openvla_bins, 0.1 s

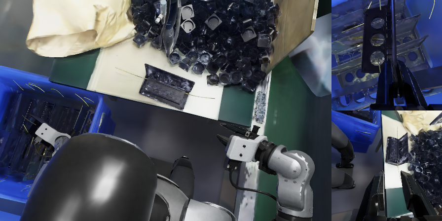R 145 54 545, -64 -33 70, 27 -94 -20, 25. L -428 101 853, -54 -14 83, 55 -80 23, 4. Camera 757, -1 -23 -97

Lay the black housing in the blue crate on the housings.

128 128 128 128 128 128 82 128 129 130 128 128 128 0
